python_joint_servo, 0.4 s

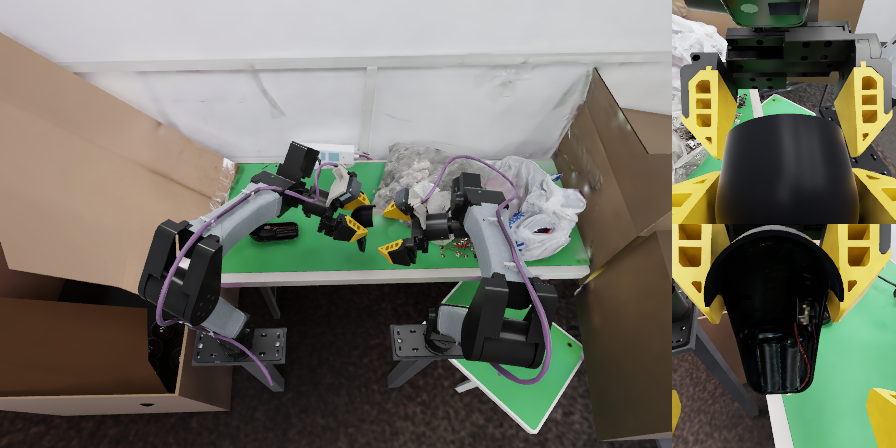R joints -9 67 47 -67 -66 -80, 194 -106 205, 15 90 -40, 97 -22 -13, 93. L joints -28 84 57 -25 69 43, 209 -57 231, -25 -93 -28, -97 22 13, 57. Camera -194 20 899, 51 -2 -86, -3 -100 1
right.servo_j([-0.150, 1.177, 0.816, -1.176, -1.159, -1.390])
right.gripper.move(0.093)
left.servo_j([-0.490, 1.473, 0.998, -0.441, 1.206, 0.742])
left.gripper.move(0.057)

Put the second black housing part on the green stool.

right.servo_j([0.027, 1.071, 0.698, -0.777, -1.111, -0.973])
left.servo_j([-0.490, 1.476, 0.998, -0.444, 1.206, 0.743])
left.gripper.move(0.046)
